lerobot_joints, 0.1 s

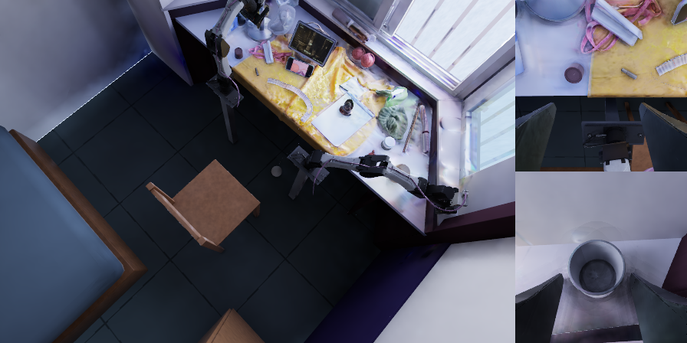R joints -67 149 129 -2 -6 -2, 291 -977 112, 46 -81 -37, -87 -49 0, 71. L joints 11 86 110 -87 5 11, 276 373 310, 45 0 -89, -2 -100 -1, 87. Camera -580 -503 1650, 21 20 -96, 70 -71 0
{"right_j1.pos": -67.1, "right_j2.pos": 149.1, "right_j3.pos": 129.2, "right_j4.pos": -2.1, "right_j5.pos": -6.1, "right_j6.pos": -2.3, "right_grip.pos": 82, "left_j1.pos": 10.9, "left_j2.pos": 85.8, "left_j3.pos": 109.6, "left_j4.pos": -87.2, "left_j5.pos": 4.9, "left_j6.pos": 10.5, "left_grip.pos": 100}

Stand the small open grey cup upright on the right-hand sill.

{"right_j1.pos": -67.2, "right_j2.pos": 146.8, "right_j3.pos": 126.3, "right_j4.pos": -0.7, "right_j5.pos": -5.9, "right_j6.pos": -1.9, "right_grip.pos": 83, "left_j1.pos": 10.9, "left_j2.pos": 85.8, "left_j3.pos": 109.6, "left_j4.pos": -87.2, "left_j5.pos": 4.9, "left_j6.pos": 10.5, "left_grip.pos": 100}
